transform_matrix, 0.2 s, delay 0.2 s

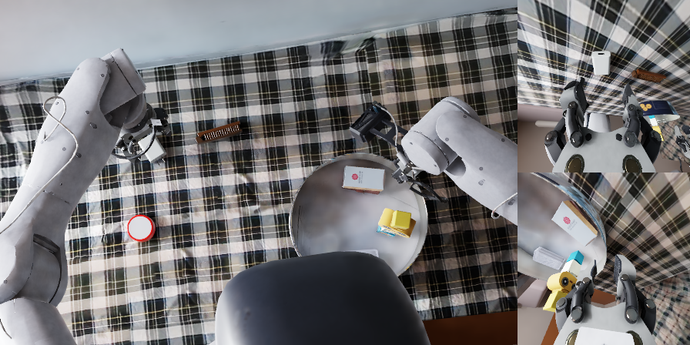R 365 -267 102, -1 -1 -100, 64 -77 0, 31. L 472 207 79, -15 -9 -98, 45 -89 2, 64. Camera 175 31 1277, 18 -2 -98, -11 -99 0
right matrix: 0.767 0.642 -0.006 0.365 0.642 -0.767 -0.008 -0.267 -0.009 0.002 -1.000 0.102; gripper: 0.031
left matrix: 0.880 0.452 -0.149 0.472 0.442 -0.892 -0.093 0.207 -0.175 0.016 -0.984 0.079; gripper: 0.064

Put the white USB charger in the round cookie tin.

right matrix: 0.768 0.641 -0.004 0.365 0.641 -0.768 -0.008 -0.267 -0.008 0.004 -1.000 0.102; gripper: 0.030
left matrix: 0.877 0.455 -0.152 0.472 0.449 -0.890 -0.077 0.212 -0.170 0.000 -0.985 0.080; gripper: 0.063
